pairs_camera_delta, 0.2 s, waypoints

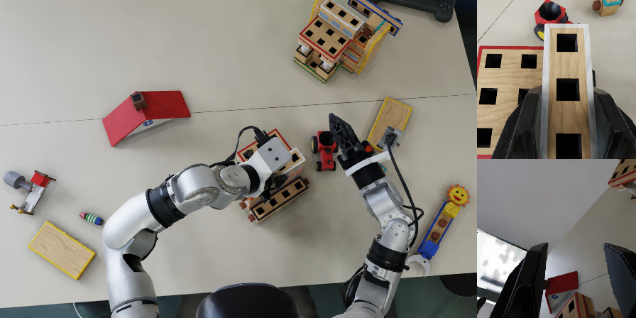R 183 -72 840, -43 -86 27, 44 6 90, 45. L 78 21 860, 60 -14 78, 55 78 -29, 31. Camera 950, 0 -31 -95

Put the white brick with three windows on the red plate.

R: position x=+0 y=+0 z=+0 rotation rx=+0.0 ry=+0.1 rz=+0.0 grip=-1 | L: position x=-10 y=+16 z=+22 rotation rx=-3.2 ry=-3.6 rz=+1.2 grip=-14
